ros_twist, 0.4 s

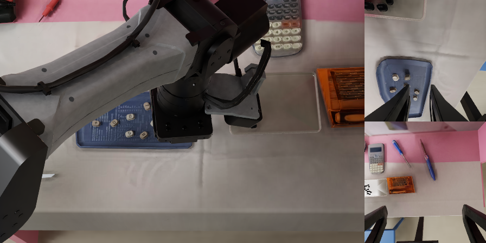R 278 -359 303, 48 1 -87, -1 -100 -2, 98. L 269 33 44, -7 12 -99, -99 -12 6, 28. Camera -6 -1 835, 34 3 -94, 1 -100 -3

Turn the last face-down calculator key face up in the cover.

right_twist: {linear: {x: 0.000, y: 0.000, z: 0.000}, angular: {x: 0.00, y: 0.00, z: 0.00}}
right_gripper: {position: 0.098}
left_twist: {linear: {x: -0.001, y: -0.004, z: -0.025}, angular: {x: 0.34, y: 0.09, z: 0.00}}
left_gripper: {position: 0.029}
